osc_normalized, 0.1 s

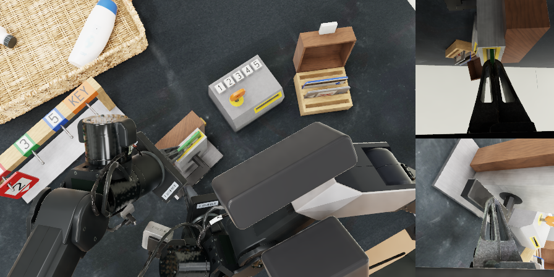R 265 80 85, 81 -4 -58, 49 -48 73, 0. L 325 65 156, 15 -61 -78, 97 24 0, 4. Camera 199 76 817, 18 -10 -98, -49 -87 0

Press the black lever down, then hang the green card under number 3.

[0.003, 0.000, -0.008, -0.006, -0.001, 0.004, 1.00, 0.003, 0.001, 0.055, -0.002, -0.004, -0.004, 1.00]
